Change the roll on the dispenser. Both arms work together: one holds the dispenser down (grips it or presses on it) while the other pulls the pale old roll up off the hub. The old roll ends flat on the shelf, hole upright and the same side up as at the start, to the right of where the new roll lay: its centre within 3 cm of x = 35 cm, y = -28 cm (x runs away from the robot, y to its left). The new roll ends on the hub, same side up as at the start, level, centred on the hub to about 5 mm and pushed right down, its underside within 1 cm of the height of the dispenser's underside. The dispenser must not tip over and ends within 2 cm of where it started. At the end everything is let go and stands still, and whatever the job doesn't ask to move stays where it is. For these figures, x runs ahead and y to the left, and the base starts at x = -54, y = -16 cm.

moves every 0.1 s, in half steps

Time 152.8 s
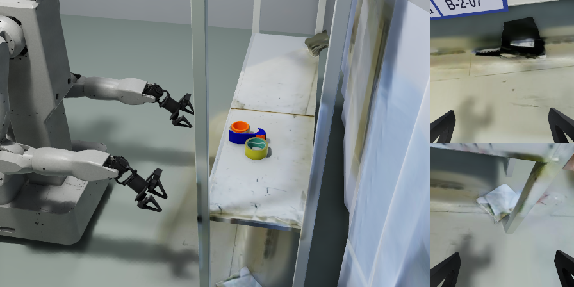C537 R451852617575562478484485402089e304821651 L474854757578562493481513403089e324821777 E500547

R503480516502492502460 L499490496502508502500 B500500499
R505462530502486502460 L498476486503516506500
R510442535502482502460 L500466488507520507500
R510436535504480501460 L506456487507522505500
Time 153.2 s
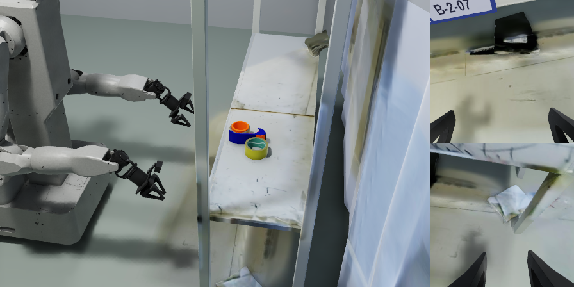C537 R452846624575564488495487401031e304821647 L474851755574566486470514405089e327820783 E500547

R512436534504480501461 L505458485507522505500
R512438536502480502478 L502460489507522505500
R513440540504480501500 L502460487507522507500
R516440544504478501500 L502460487507522507500
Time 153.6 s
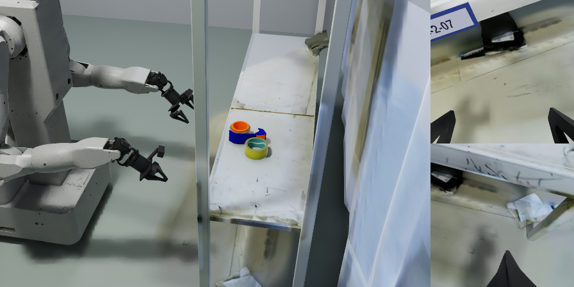C537 R454834633575566502510492401000e307819639 L474845753568570478455516412089e333817795 E500547

R510458525502486500500 L505468491505516503500
R515464528502484500500 L503468491507516503500
R518466544504478501500 L497468484507520505500
R522462555505474503500 L496464476507526507500
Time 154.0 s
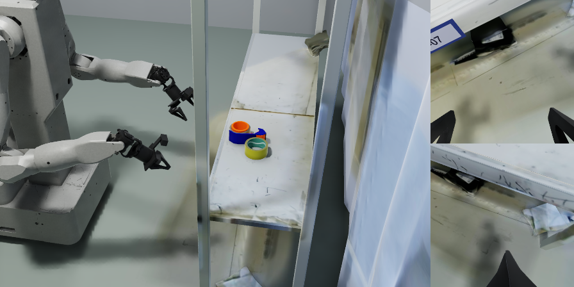C537 R456828641573567513522495403000e311818634 L473841750562573473444517419089e338814803 E500547

R531460549504476501500 L504456487507524507500
R534466545503476504500e560450388 L509454494509524505500
R535476537501478504500e560454414 L506458489507524505500
R539480536500476502500 L501466484507524507500
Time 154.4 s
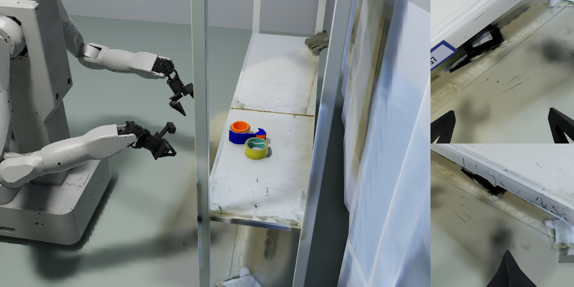C537 R461822654567568530540501408000e321810616 L474833748553578466430518431089e349807814 E500547

R543486547504476501500 L501468484507524507500
R540492556504476501500 L503468483507522505500
R540492556504478501500 L505470485507522505500
R541490558506476501500 L504476485507524507500
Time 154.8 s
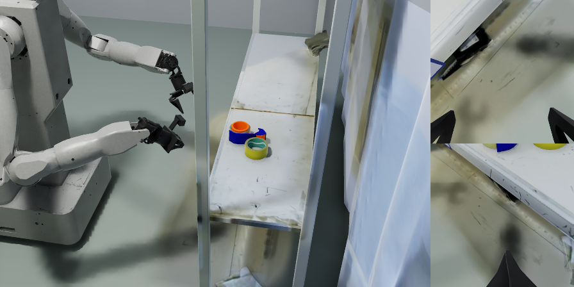C537 R468821666559568543555505417000e334805613 L473829744542582462419516444089e359799822 E500547

R544490553506476501500e572462481 L504476485507524507500
R544488555506478501500e575458485 L508474486509524505500
R544486553506476501500 L507474483507524505500
R547486549504478501500 L507476483507522505500
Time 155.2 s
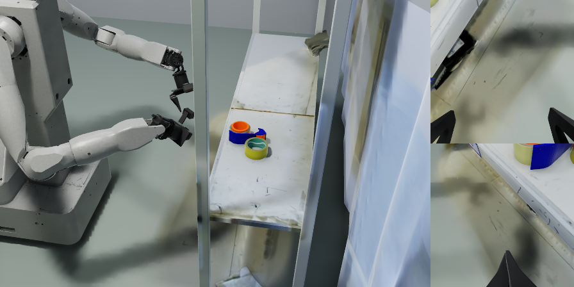C537 R475820680546567558571512430000e349798612 L472826740528587459408512462089e370790826 E500547

R548488553504478501500 L507478483507522505500
R545486569506474501500 L505480481507524505500
R540488568508476501500 L505478481507524505500
R543488562506478501500 L507476483507524505500
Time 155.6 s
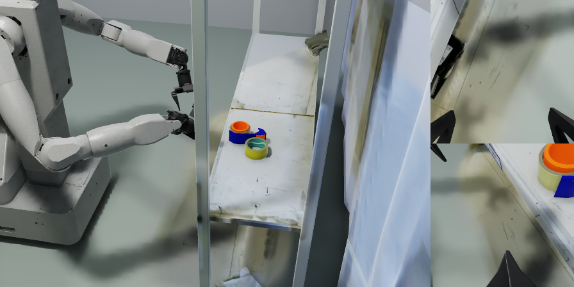C537 R482819692533565569582517445000e363792616 L472823737516590459402508479089e379784826 E500547

R538492554506480501500 L507478481507522503500
R533492547504484501500 L507480483505518503500
R525492538504486501500 L501484484505514503500
R516498522502492500500 L502490487502508502500
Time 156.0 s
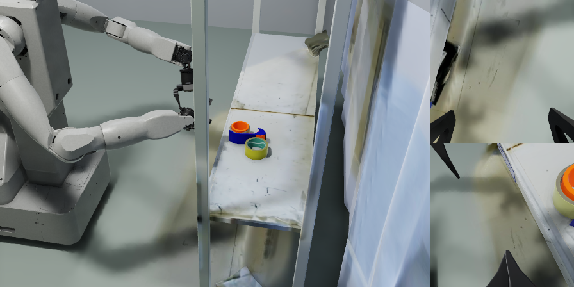C537 R487817701524563574587520455000e372787622 L473821735509592461401506490089e385779825 E500547

R515500516500496500500 L500492486502510502500
R511502516502494500500 L495494485503514504500
R510504521502492500500 L497492482503514504500
R510500523502494500500e520484511 L501488482502512502500
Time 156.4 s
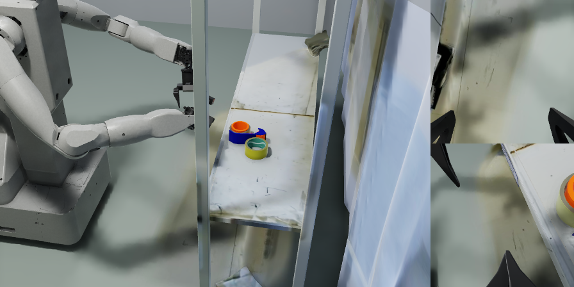C537 R489818704520562576589521459000e376785625 L472820734503593463400503499089e388777824 E500547

R509496519502494500500 L501490482502512502500
R510494510 L499492484502510502500
R509496505 L497492482503512504500
R503502504 L495492481503516506500
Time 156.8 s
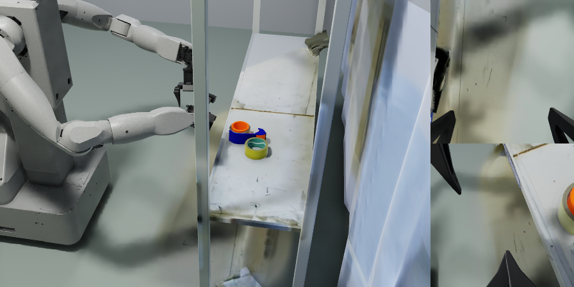C537 R490817705519562576590521461000e378783626 L472819733498594465400500506089e391775823 E500547

R501504504 L499490482502510502500
R500504502 L502492486
R500504502 L498498490
R501504504 L496500490
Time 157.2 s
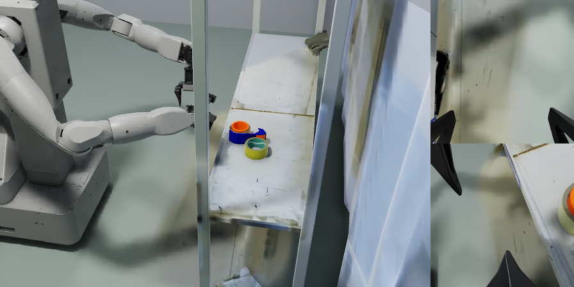C537 R490817706519562576590521461000e378783626 L473818732497594466400500509089e393774821 E500547

R500502502 L496500490
L497500492
L497500494
hold
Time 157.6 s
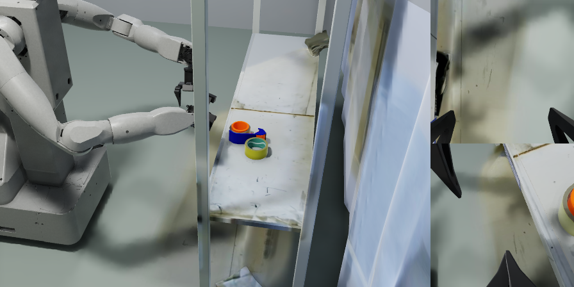C537 R490817706519562576590521461000e379783626 L473817731497594466400500509089e393774821 E500547

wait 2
B505500500
B510500500
B515500500
B519500500
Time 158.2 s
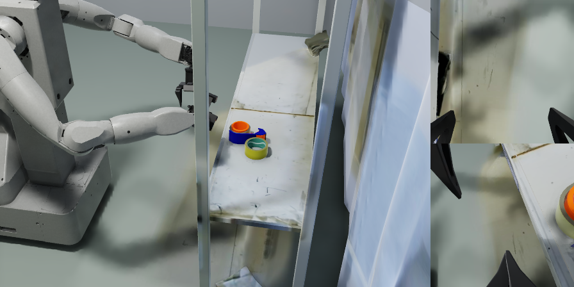C537 R492817706519562576590521461000e380783626 L474818731497594466400500509089e395774821 E500547

B520500500
B520500500
B520500500
B520500500
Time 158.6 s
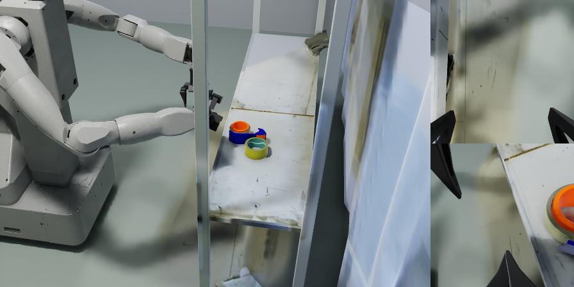C537 R497817705519562576590521461000e385783625 L479818730497594466400500509089e400774820 E500547

B520500500
B521500500
B521500500
B521500500
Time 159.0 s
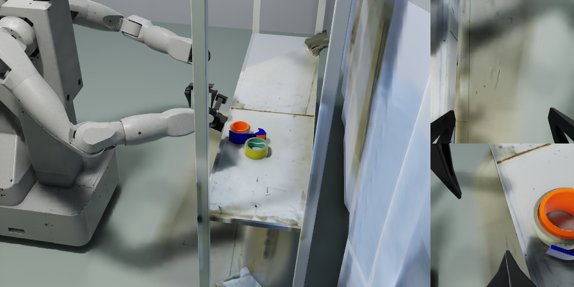C537 R502817704519562576590521461000e390783624 L484818729497594466400500509089e405774819 E500547

B521500500
B520500500
B520500500
B520500500
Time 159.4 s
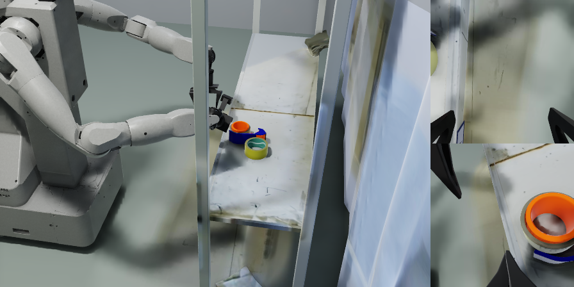C537 R507817703519562576590521461000e395783623 L489818728497594466400500509089e410774818 E500547

B520500500
B521500500
B521500500
B521500500
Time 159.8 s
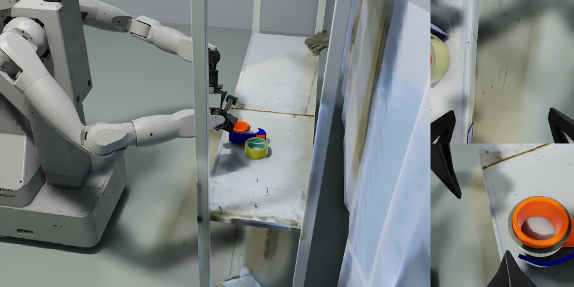C537 R512817702519562576590521461000e400783623 L495818727497594466400500509089e415774817 E500547

B521500500
B520500500
B520500500
B520500500
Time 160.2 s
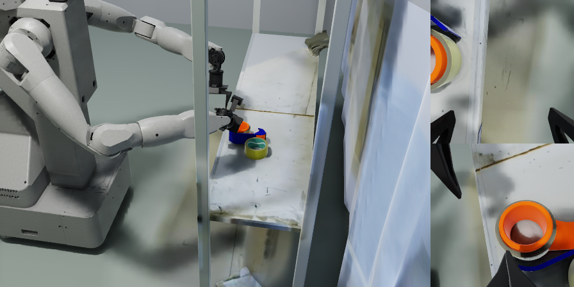C537 R517817701519562576590521461000e406783622 L500818726497594466400500509089e420774816 E500547

B520500500
B521500500
B521500500
B521500500
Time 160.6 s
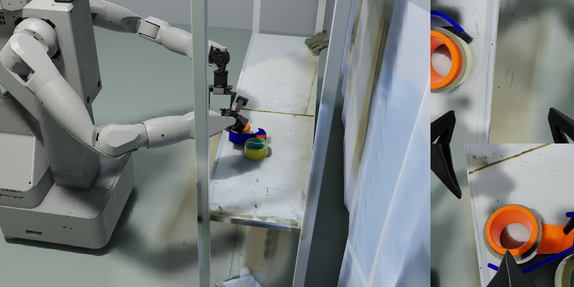C537 R522817700519562576590521461000e410783621 L504818726497594466400500509089e424774816 E500547

B521500500
B520500500
B520500500
B520500500
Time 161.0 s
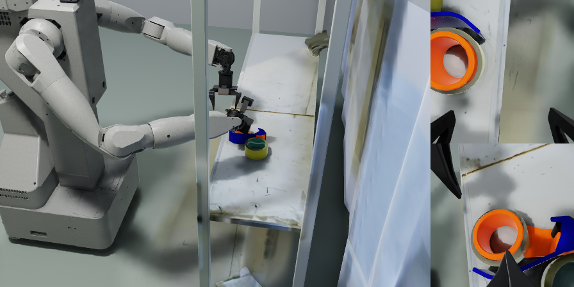C537 R527817699519562576590521461000e415783620 L509818725497594466400500509089e430774815 E500547

B520500500
B521500500
B521500500
B521500500
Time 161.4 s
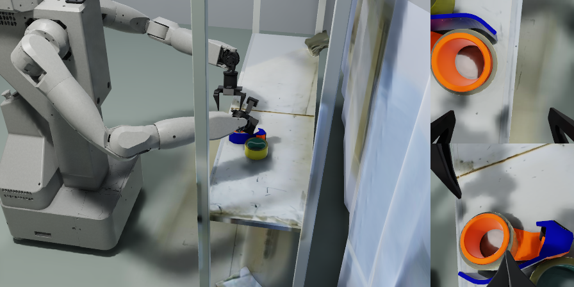C537 R533817699519562576590521461000e421783619 L515818724497594466400500509089e435774814 E500547

B521500500
B520500500
B520500500
B520500500
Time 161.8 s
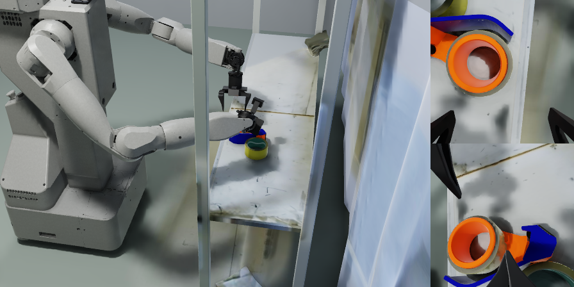C537 R538817698519562576590521461000e426783618 L520818723497594466400500509089e440774813 E500547

B520500500
B521500500
B521500500
B521500500
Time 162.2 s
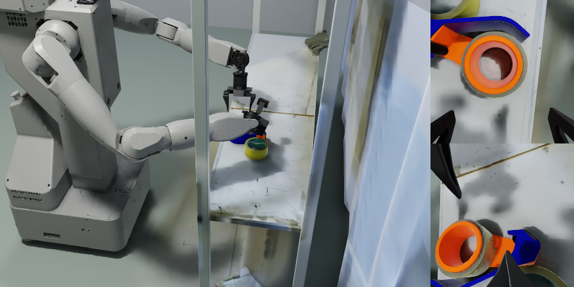C537 R543817697519562576590521461000e431783617 L525818722497594466400500509089e445774812 E500547

B516500500
B511500500
B506500500
hold
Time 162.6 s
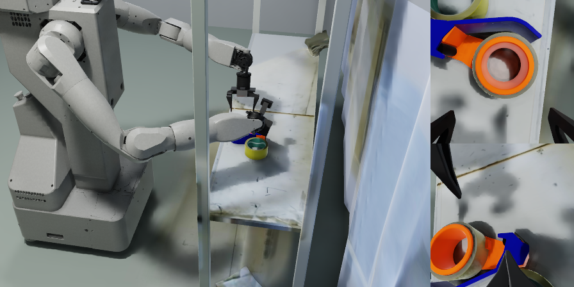C537 R546817696519562576590521461000e434783617 L528818721497594466400500509089e448774811 E500547

hold
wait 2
R502514510 L497520494
R505528519 L494540491
R504536526 L490556488500502502500
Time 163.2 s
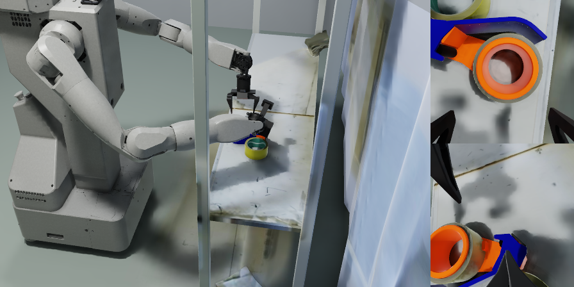C537 R547820697519561577590521461000e434783618 L528821720498594466400501509089e448776810 E500547

R502534526 L488558488
R499526518 L492540491
R499520508 L497528494
R498518502 L500526498
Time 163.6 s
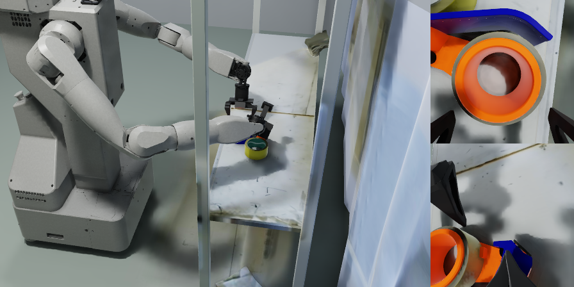C537 R547824700519561577590521462000e435784622 L526830719496594466401500510089e446779808 E500547

R500516502 L502524498
R499514504 L500520498
R499512506 L497516494
R499514504 L499514492
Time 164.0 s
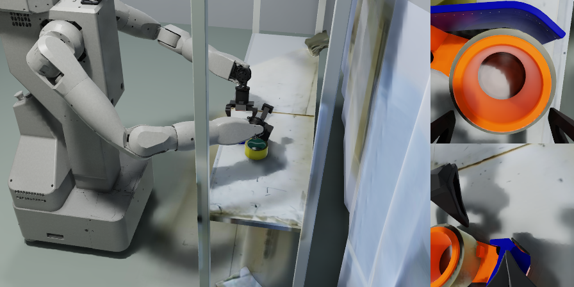C537 R547825700519561577590521461000e435784622 L527833719497594466400500510089e446780807 E500547

R498514502 L498514490
R496516503 L498514490
R496516503 L497512492
R496516503 L497508496
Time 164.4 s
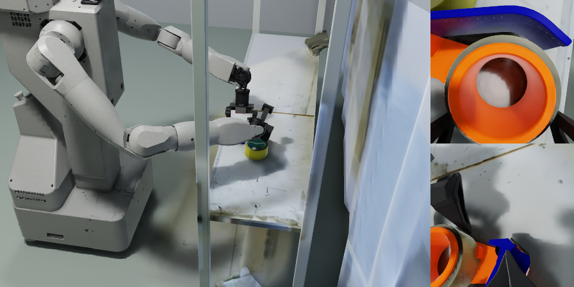C537 R548826700519560578590520462000e435784623 L527835717497594466400500510089e446781806 E500547

R496516501
R496514501
R494516501
R494516501
R496514501
R496512499
R496512499
R496512499
R496512499
R496510499
R496512499
R496512499
R496512499
R496512499
R495510497
R495512497 L499500494
R495512497 L498498488
R495510497 L499498484
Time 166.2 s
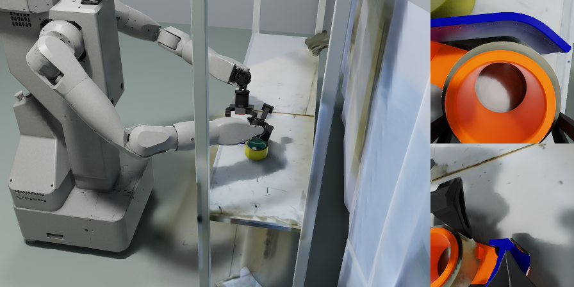C537 R548826701519560578590520462000e435784623 L526836716496594466401500510089e446782805 E500547

R495512497 L499498482
R495512497 L500498488500500500460
R495512497 L501496496500500500460
R495510497 L502496500500500500460
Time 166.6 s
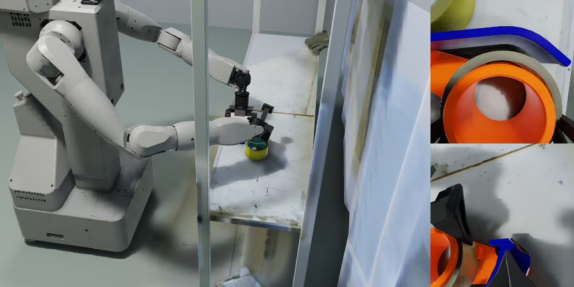C537 R548826701519560578590520462000e435784623 L526836714496594466401500511087e446782804 E500547

R495510497 L500496500500500500460
R495510497 L500496500500500500460
R495510497 L505482503
R495510497 L507468505
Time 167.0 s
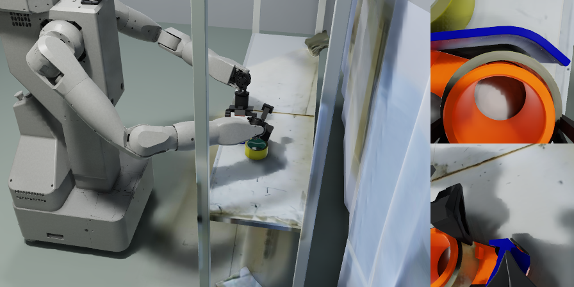C537 R548826701519560578590520462000e435784623 L526836714496594466401500511087e447782804 E500547

R495510497 L507448503
R495512497 L506436501
R495510497 L507452503
R497510496 L507458503
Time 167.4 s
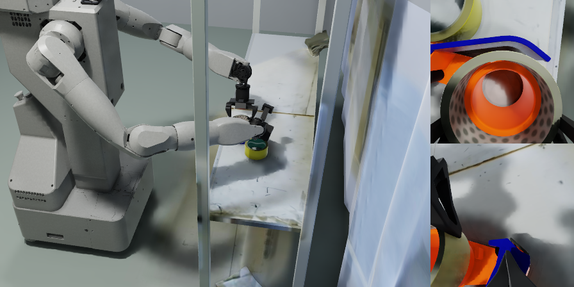C537 R548826701519560578590520462000e435784623 L527827714496594467401500511087e449779805 E500547

R498510498 L500462502
R495510497 L502462500
R495510497 L506464501
R497510496 L506470501
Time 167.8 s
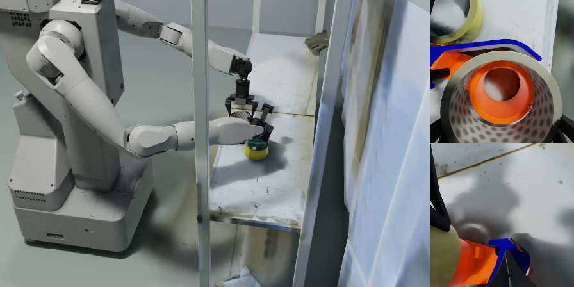C537 R548826701519560578590520462000e435784623 L526822714496594467401500511087e450777806 E500547

R496510499 L502476502
R495510497 L502478500
R497510496 L502476500
R497510496 L502474500
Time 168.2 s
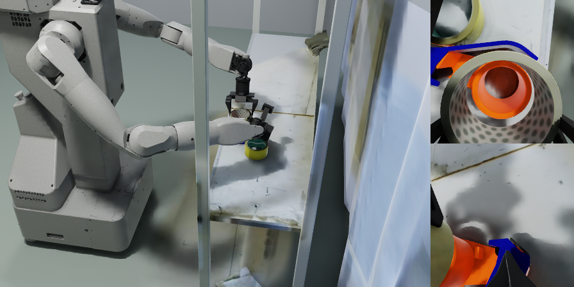C537 R548826701519560578590520462000e435784623 L526819714496594467401500511087e450776807 E500547

R495510497 L502474502
R495510497 L502482502
R497510496 L502490502
R496510499 L502494500
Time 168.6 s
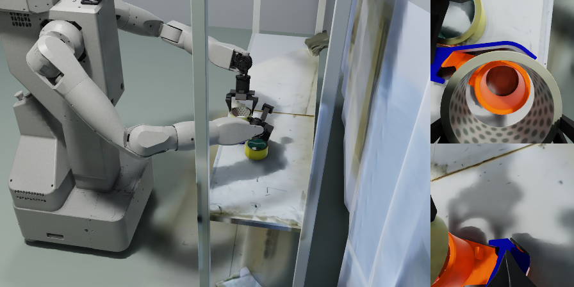C537 R548826701519560578590520462000e435784623 L527817714496594467401500511087e451775807 E500547

R495510497 L502494500
R497510496 L502494500
R496510499 L502496500
R495510497
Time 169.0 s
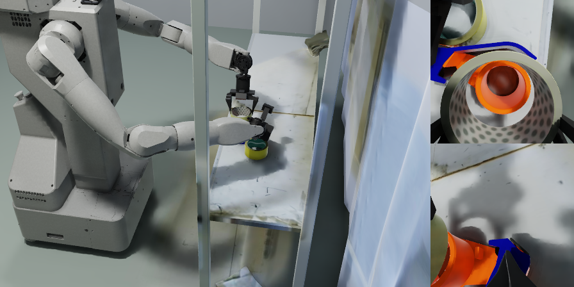C537 R548826701519560578590520462000e435784623 L527816714496594467401500511087e451775807 E500547

R497510496
R497510496
R495510497
R497510496
R497510496
R495510497
R495510497
R497500496
R500490498
R499474492
R497460484
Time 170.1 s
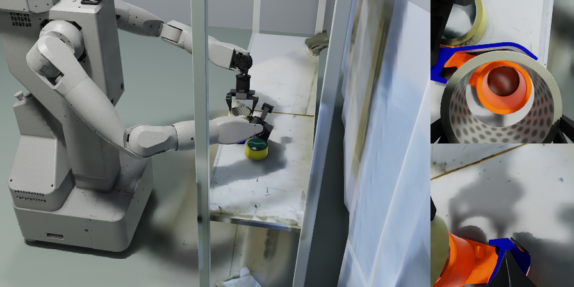C537 R547826700519562576589521461000e434784622 L527816714496594467401500511087e451775807 E500547

R492440467502502498540
R490422453503502495540
R492424457505502493540
R482442454503506493540
